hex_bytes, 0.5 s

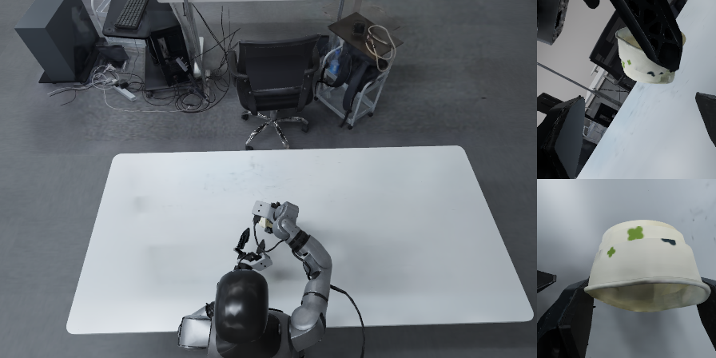R -1 1046 479, -31 91 27, 33 -16 93, 67. L -53 1040 417, 28 -2 96, 56 82 -15, 80. Camera 1196, -1 85 53, 100 1 0

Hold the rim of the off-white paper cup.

8C67F07EB7F878570332B85585780A80B8628E5000
